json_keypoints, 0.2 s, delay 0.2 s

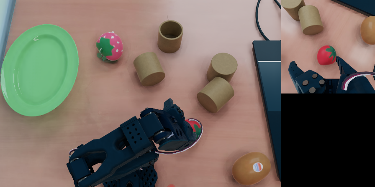R 61 -118 72, 23 -50 -83, -91 -41 0, 73. Camera -151 -12 650, 45 -3 -89, -5 -100 0
{"arm": {"points": [33.7, -57.1, 171.9, 103.3, -98.5, 71.9, 18.4, -136.7, 72.0]}}

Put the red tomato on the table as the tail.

{"arm": {"points": [25.5, -55.4, 161.2, 89.8, -104.8, 61.4, 2.0, -133.3, 61.6]}}
